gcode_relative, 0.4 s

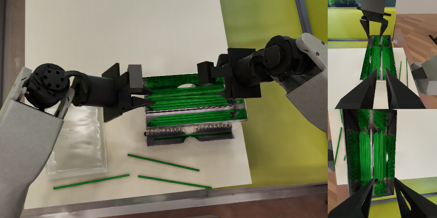R 538 -92 188, 16 32 -93, 99 0 17, 48. L 505 75 220, 0 -84 -55, -100 1 -2, 20. Camera 305 96 844, 27 -8 -96, -10 -99 5

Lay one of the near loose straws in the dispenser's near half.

T1 G91 G1 X-1.3 Y-44.7 Z19.7 A2.1 B1.1 C0.2 S50.2
T2 G91 G1 X-33.8 Y-10.4 Z0.8 A7.0 B-2.3 C-1.7 S22.0
